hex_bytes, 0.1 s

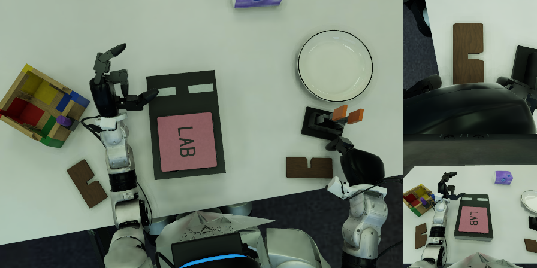R 301 750 15, -42 91 0, 3 1 100, 76, tips -34 41 130, -36 129 124, -56 44 53. L -125 626 207, 87 -30 39, -50 -55 67, 95, tips 34 29 120, 37 142 122, 53 41 49. Camera 780, 0 99 12, 100 0 0

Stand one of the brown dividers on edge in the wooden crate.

7F180181C8008008003D6800800800800800800800800800800800800800800800000800800800800800800800800800
